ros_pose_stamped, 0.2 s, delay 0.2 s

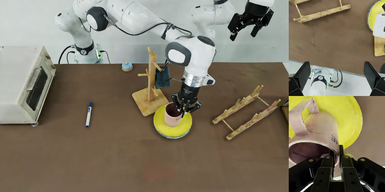R 600 151 111, 33 -16 -93, 49 87 2, 10. L 438 361 403, 1 0 -100, 25 -97 1, 87. Camera 1066 -35 892, -59 2 -81, 3 100 1
right_pose: {position: {x: 0.5997, y: 0.1508, z: 0.1114}, orientation: {x: 0.251, y: 0.950, z: -0.037, w: 0.184}}
right_gripper: {position: 0.0097}
left_pose: {position: {x: 0.4383, y: 0.3612, z: 0.4028}, orientation: {x: 0.992, y: 0.124, z: 0.003, w: 0.002}}
left_gripper: {position: 0.0871}

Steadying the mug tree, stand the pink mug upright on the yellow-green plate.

right_pose: {position: {x: 0.6005, y: 0.1516, z: 0.1105}, orientation: {x: 0.254, y: 0.949, z: -0.035, w: 0.185}}
right_gripper: {position: 0.0343}
left_pose: {position: {x: 0.4372, y: 0.3612, z: 0.4027}, orientation: {x: 0.992, y: 0.124, z: 0.001, w: 0.002}}
left_gripper: {position: 0.0869}
